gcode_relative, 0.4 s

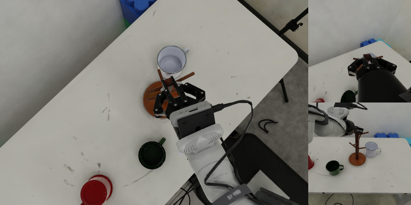R 540 -32 312, 84 -11 -53, -13 -99 1, 22. Camera 433 70 914, 13 -7 -99, -47 -88 0

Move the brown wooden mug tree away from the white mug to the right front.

G91 G1 X-13.9 Y-9.4 Z13.0 A0.0 B-0.3 C-0.6 S0.0
